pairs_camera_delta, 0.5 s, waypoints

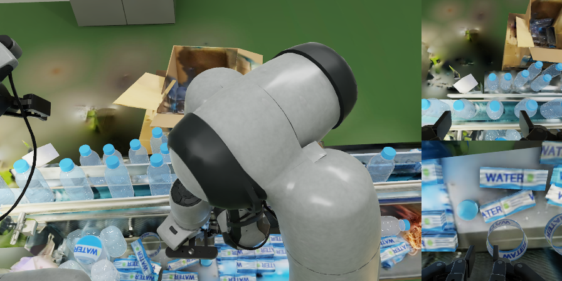R -43 272 970, 0 51 86, -100 -2 1, 28. L -377 -47 683, -5 17 98, 100 -3 5, 90. Camera 1002, 0 -61 -79

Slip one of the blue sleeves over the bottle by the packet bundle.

R: position x=+0 y=+23 z=+40 rotation rx=-0.3 ry=-0.3 rz=-0.8 grip=-1
